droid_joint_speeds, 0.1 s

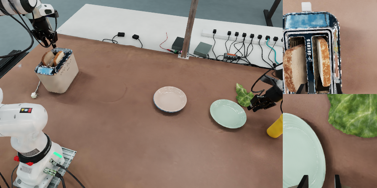R joints -14 25 16 -121 25 134 -35, 535 -428 73, -13 41 -90, 26 -87 -43, 40. L joints 22 -3 0 -121 0 118 21, 493 722 297, 1 0 -100, 2 -100 0, 46. Camera -185 -17 894, 61 19 -77, 28 -96 -1

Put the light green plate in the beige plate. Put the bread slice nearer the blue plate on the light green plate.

[0.05, 0.12, 0.02, -0.03, 0.01, 0.19, 0.00, 0.64, -0.03, 0.16, -0.01, -0.12, 0.01, 0.29, -0.12, 0.48]
